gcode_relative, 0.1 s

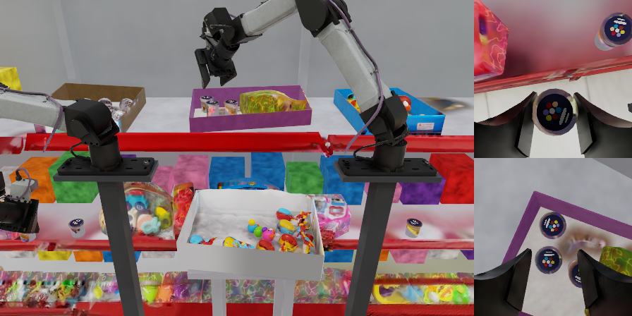R 447 105 479, 71 38 -60, 48 -88 0, 60. L 186 669 92, 77 -8 -64, -17 -98 -8, 46. Camera -697 13 763, 90 1 -44, 1 -100 0

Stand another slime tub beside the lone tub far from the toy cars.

T1 G91 G1 X-0.2 Y-0.5 Z-0.1 A-0.1 B-0.1 C-0.1 S60.1
T2 G91 G1 X0.4 Y-0.4 Z-0.2 A0.1 B-0.2 C0.1 S34.2
